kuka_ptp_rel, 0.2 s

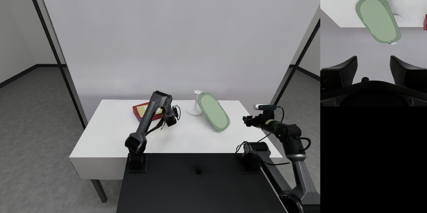R joints -3 4 -31 1 61 -1, 109 -296 324, 89 4 -46, -4 100 1, 59. L joints -37 138 -61 -57 -62 106, 473 162 89, 91 25 -32, 30 10 95, 72. Camera -506 172 833, 81 1 -58, 2 -100 0

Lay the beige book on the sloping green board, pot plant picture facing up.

R: GRIP(59.6)
L: PTP_REL {A1 0.14, A2 -0.01, A3 0.23, A4 0.51, A5 -0.18, A6 -0.27}
L: GRIP(72.4)
